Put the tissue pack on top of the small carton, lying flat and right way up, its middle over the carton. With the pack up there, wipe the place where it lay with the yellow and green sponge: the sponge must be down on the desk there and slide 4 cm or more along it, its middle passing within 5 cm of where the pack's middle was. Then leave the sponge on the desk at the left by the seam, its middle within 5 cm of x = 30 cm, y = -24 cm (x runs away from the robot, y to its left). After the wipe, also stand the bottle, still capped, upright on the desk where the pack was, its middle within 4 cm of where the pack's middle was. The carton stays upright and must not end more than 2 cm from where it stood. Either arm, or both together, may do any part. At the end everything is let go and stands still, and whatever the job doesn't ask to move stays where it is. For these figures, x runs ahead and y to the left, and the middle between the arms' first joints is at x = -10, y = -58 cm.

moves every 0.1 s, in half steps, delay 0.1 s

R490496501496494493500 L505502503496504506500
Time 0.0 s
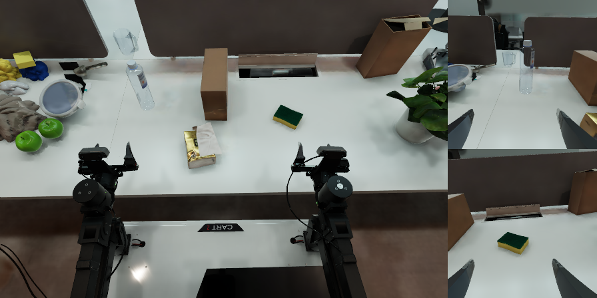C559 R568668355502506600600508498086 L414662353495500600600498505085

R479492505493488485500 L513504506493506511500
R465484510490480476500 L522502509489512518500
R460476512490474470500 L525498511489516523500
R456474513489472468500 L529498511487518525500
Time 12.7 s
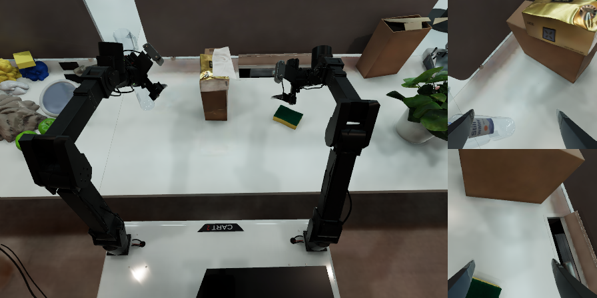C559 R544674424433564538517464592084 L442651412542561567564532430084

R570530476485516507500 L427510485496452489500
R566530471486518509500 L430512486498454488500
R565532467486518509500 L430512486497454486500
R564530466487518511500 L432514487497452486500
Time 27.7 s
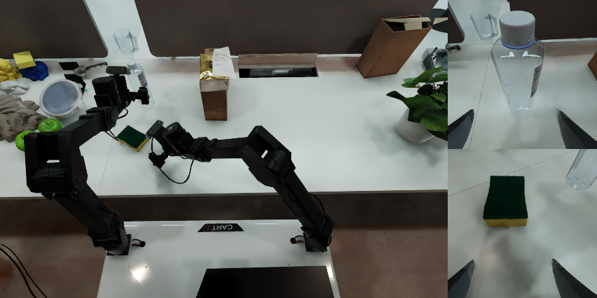C559 R437699374432559543554500584084 L415670418504544590600500495084

R562476490504504505500 L509504564523502499500
R561476488504502505500 L508496561516502499500
R563478487504502505500 L507494557510500499500
R563478487504504505500 L505494534506500498460
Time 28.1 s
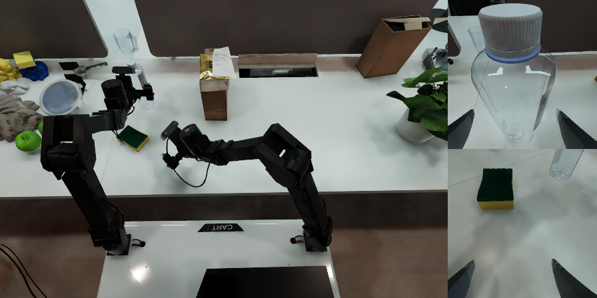C559 R450696371432557546556500583084 L416674429505533594600500495084

R557480489504504505500 L503494514504500499460
R539486495 L501494504502500499465
R515490499 L500476500503500501480
R502494499 L499464498503500501484
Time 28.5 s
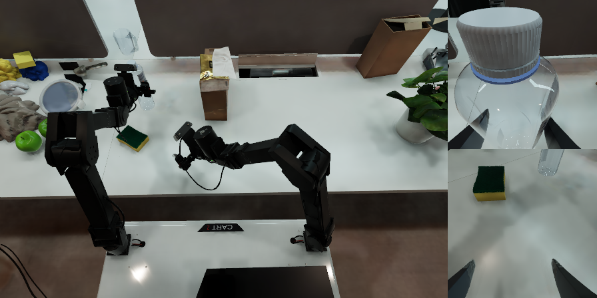C559 R460694369432556548558500581084 L416674432506533594600500494053

R500494500 L499458498502500499484
R500494500 L500452500506500500484
R500494500 L501446502508500499490
R500496500 L499442504511500501490
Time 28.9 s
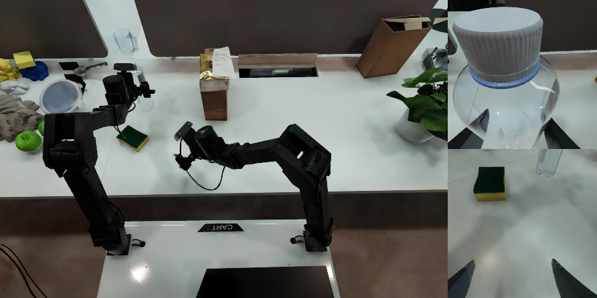C559 R460694369432555548558500582084 L416674430505537593600499494052

L500438506513500500490
L501432508517500501490
L499426511519500500490
L500424513520500502490
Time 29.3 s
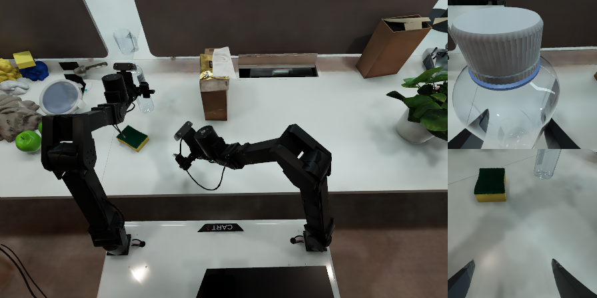C559 R460693369432555548558500582084 L416674429505541591600499495052

L501424515522500501490
L499426515523500501490
L499426515523500501490
L501426516523502501490
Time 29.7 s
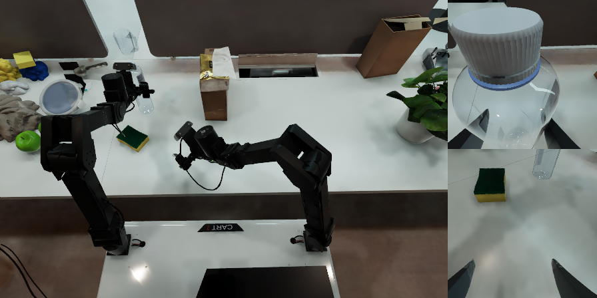C559 R460693369432555548558500582084 L416674428505542590600499495052

L501426516523502501490
L501436515521502499490
L501458510515502499490
L504482505508502499490
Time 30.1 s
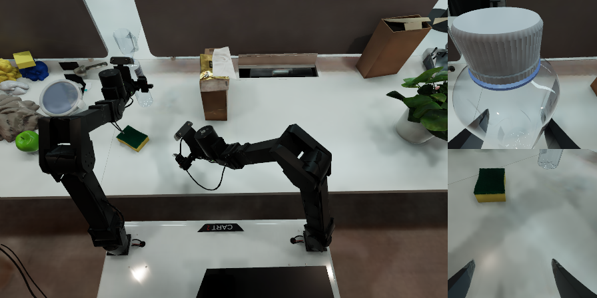C559 R460693369432555548558500582084 L416667430505536593600499495052

hold
hold
hold
hold
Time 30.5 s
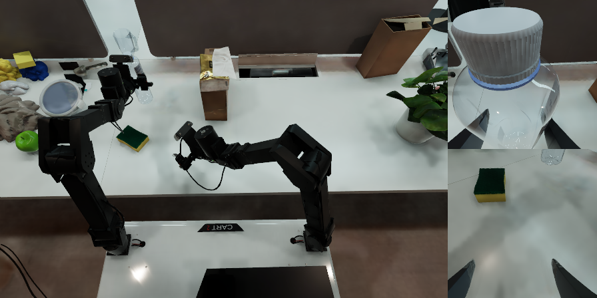C559 R460693369432555548558500582084 L417664431506532595600499494052

hold
hold
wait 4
R525496500500502500500 L516500480498504501490
R548492498500506500500 L533500459498508501490
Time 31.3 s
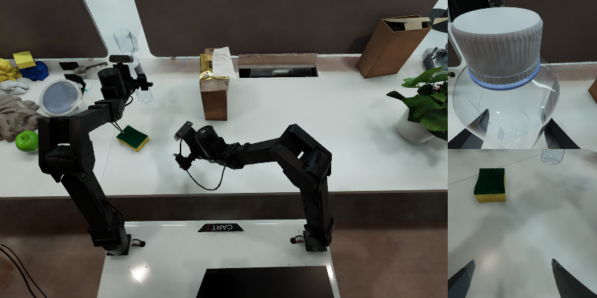C559 R460693369432555548558500582084 L417665430506532595600499494052

R561488500502510499500 L547498446500514500490
R566488501503510501500 L555494443503516501490
R568490502503510501500 L553494444503516501490
R568490502500510500500 L550494443503514501490
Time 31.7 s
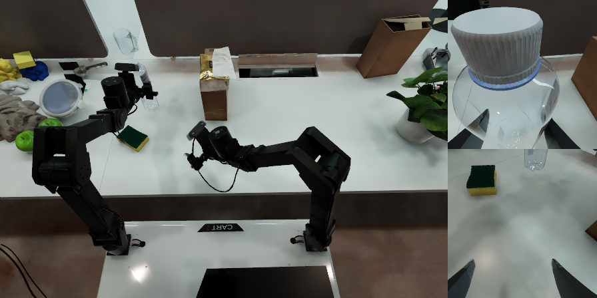C559 R472691368434554552562500579084 L425665420513533593599498486052

R568490502500510500500 L548494443503514501490
R570492500500510500500 L551494445501516502490
R569494498500510500500 L553496444501516502490
R567492498500508500500 L553500444501516502490
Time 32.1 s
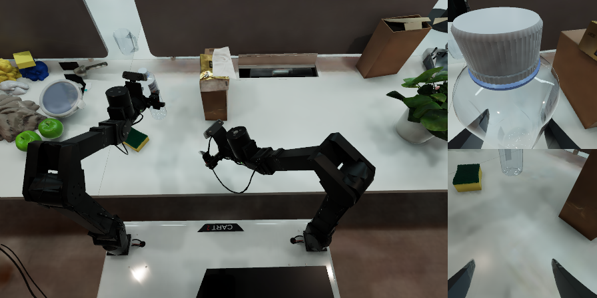C559 R486688369438554557567500574084 L435664409522532592597499477052

R567492498500508500500 L553504444498516501490
R569496498499508498500 L553504444498514501490
R564498497499508498500 L553502446499514503490
R560500497497508499500 L554506448499514503490
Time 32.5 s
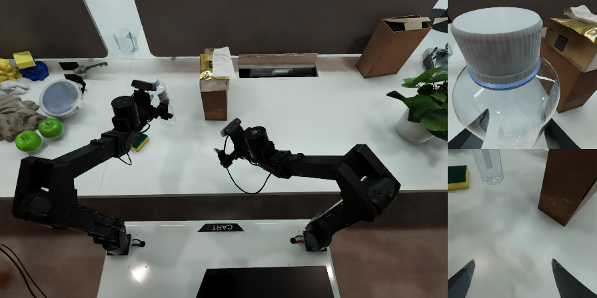C559 R499685369441552562572500570084 L445663398532531590594499467052

R535504497 L553510450497514503490
R511508496 L555512450497514503490
R501508496 L556512454497514503490
R501508496 L559514455496514501490
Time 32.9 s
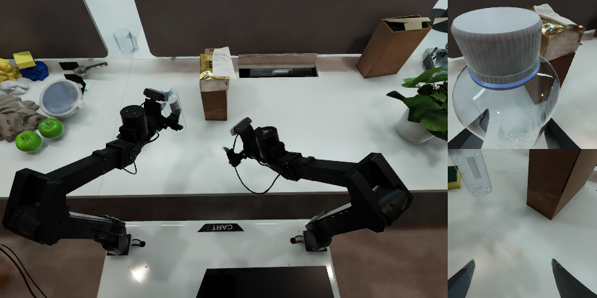C559 R505684369443551564574500567084 L457663388541531586590499457052

R501508496 L557514457498512501490
R501508497 L558512459499512503490
R499506498 L535506478499508503490
R499506498 L528510484500506500490
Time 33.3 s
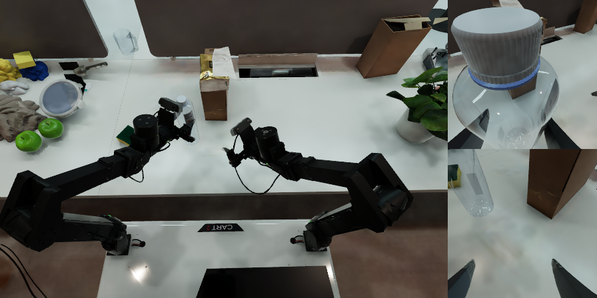C559 R505685369443552563574500567084 L468665380550532580585499447052

R499504498 L526518483501504502490
L530522481501504502490
L523518486
L511520494
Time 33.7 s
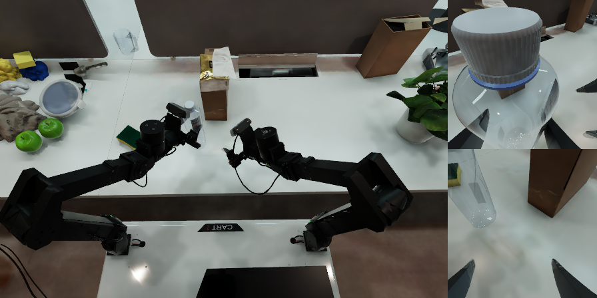C559 R505685369443553563574500567084 L474667376554531578583499444052

L504522499
L504524499
L504522499
L504520499
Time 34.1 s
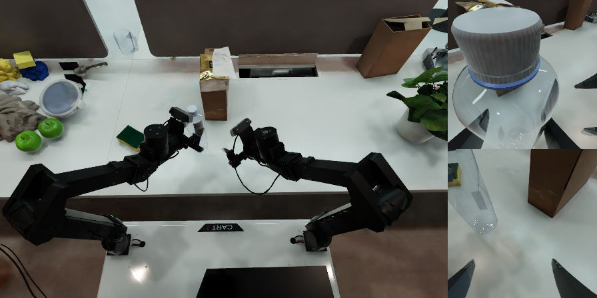C559 R505685369443553563574500567084 L475670375553531579583499444052

L502520499
L502520499498500501490
L502516499
L502512499
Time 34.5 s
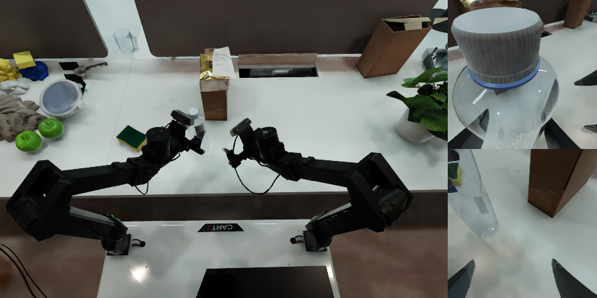C559 R505685369443553563574500567084 L476672375554531579583499444052

L502508499
L502508499
L502508499
L500508500
L500508500
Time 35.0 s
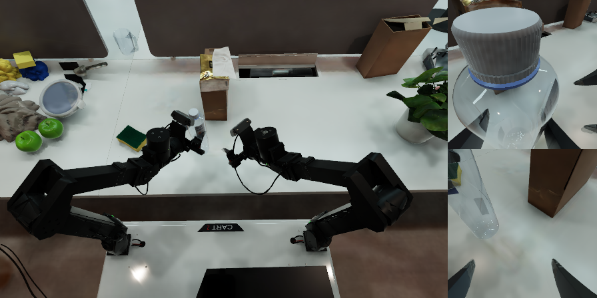C559 R505685369443553563574500567084 L476673375554531579583499444052

L500506500
hold
hold
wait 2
L500502500500500500533
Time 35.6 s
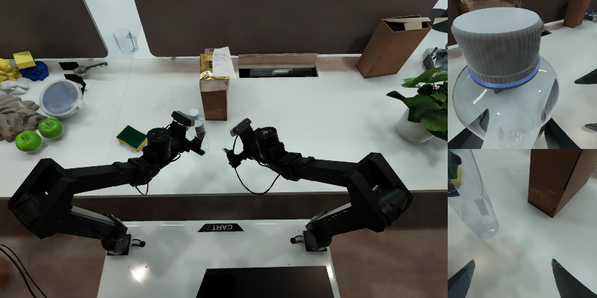C559 R505685369443553563574500567084 L476673375554531578583499444052

L500502500500500500533
L499504498499500503524
L495536491489500510506
L493540492487500511500
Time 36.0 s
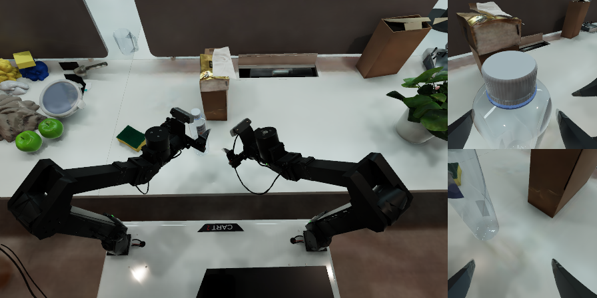C559 R505685369443553563574500567084 L477669376555525580583499444084

L494528494492498507500
L497518497495498504500
L484502478
L471490459
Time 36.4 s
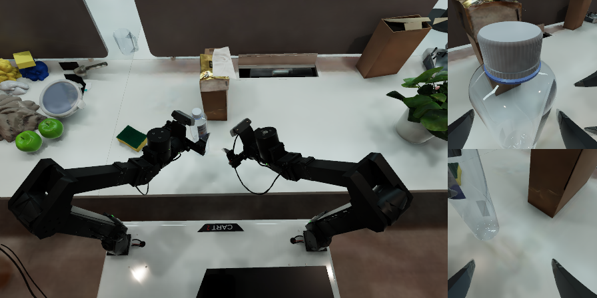C559 R505685369443553563574500567084 L476672374553530579583499444084

L464478449
L463474447
L476486466
L478484467
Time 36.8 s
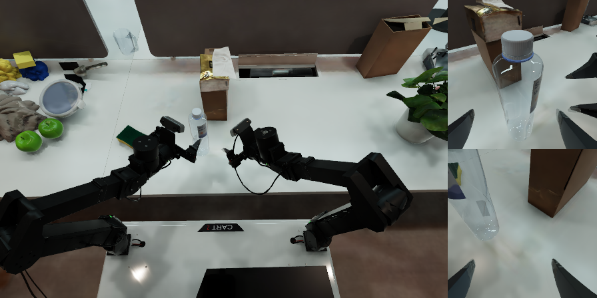C559 R505685369443553563574500567084 L470668366554529579583499444084

L472474461
L467460454
L467464452
L480480471
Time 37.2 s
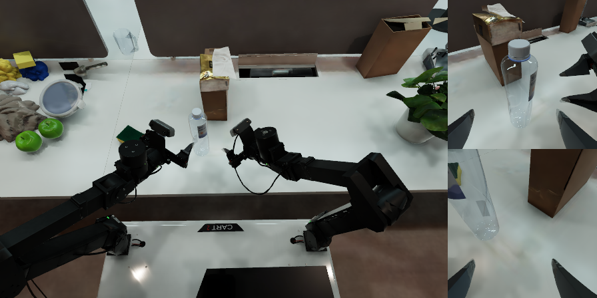C559 R505685369443553563574500567084 L464661358554529579583500444084

L492496490
hold
hold
hold
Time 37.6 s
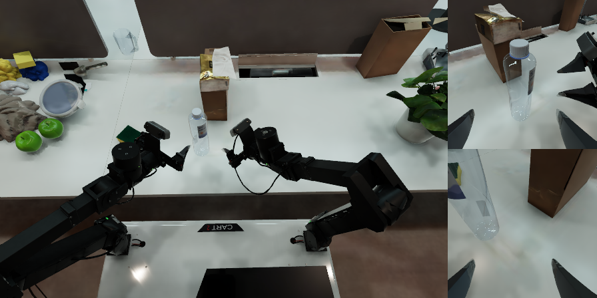C559 R505685369443553563574500567084 L463660355553531579583500444084

hold
hold
hold
hold
hold
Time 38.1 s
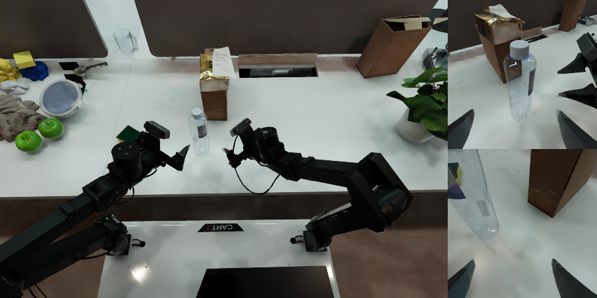C559 R505685369443553563574500567084 L463659355553530579583500444084

hold
hold
hold
hold
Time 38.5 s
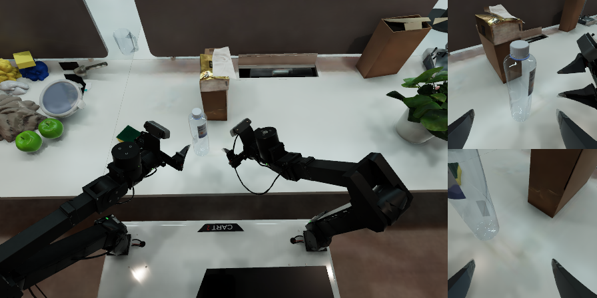C559 R505685369443553563574500567084 L463659355553530579583500444084

hold
hold
hold
hold
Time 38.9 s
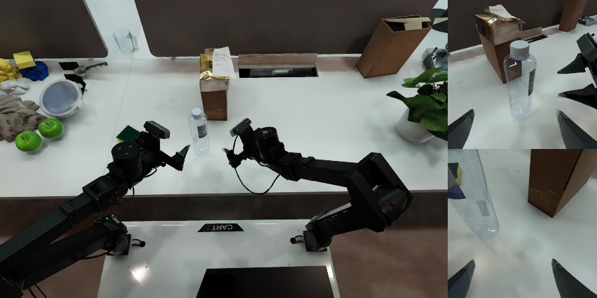C559 R505685369443553563574500567084 L463659355553530579583500444084

hold
hold
hold
hold
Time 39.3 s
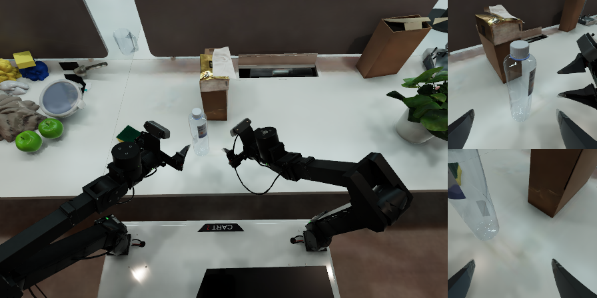C559 R505685369443553563574500567084 L463659355553530579583500444084

done
